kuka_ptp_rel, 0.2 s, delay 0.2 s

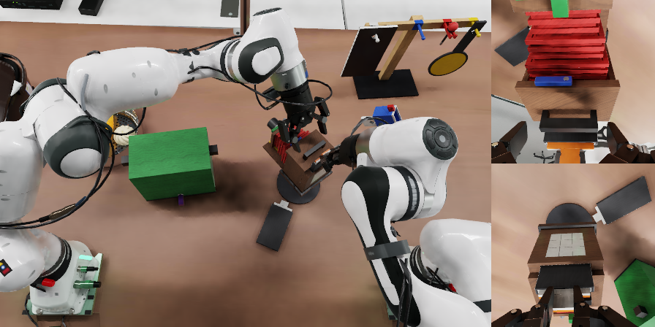R joints -7 -85 53 -161 66 108 150, 243 -224 307, 34 26 -90, -61 79 -1, 26. L joints -46 39 -17 -69 -29 110 -86, 290 -185 290, -49 -38 -79, 61 -79 0, 89. Camera -151 -7 1105, 42 0 -91, 2 -100 1

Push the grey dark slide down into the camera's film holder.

R: PTP_REL {A1 0.16, A2 0.17, A3 -0.05, A4 -0.04, A5 -0.10, A6 0.20, A7 0.13}
R: GRIP(66.3)
L: GRIP(89.6)
